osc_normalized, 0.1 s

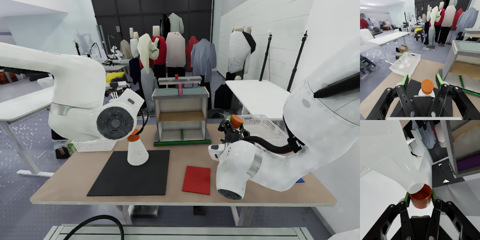R 507 -262 207, 94 -29 18, 18 88 45, 57. L 458 226 281, 87 37 -34, 39 -92 -1, 78. Camera -102 -43 547, 88 4 -47, 3 -100 -4

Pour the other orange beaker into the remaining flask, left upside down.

[0.003, 0.008, -0.024, -0.066, 0.016, 0.001, 0.56, 0.000, 0.000, 0.000, 0.000, 0.000, 0.000, -0.92]
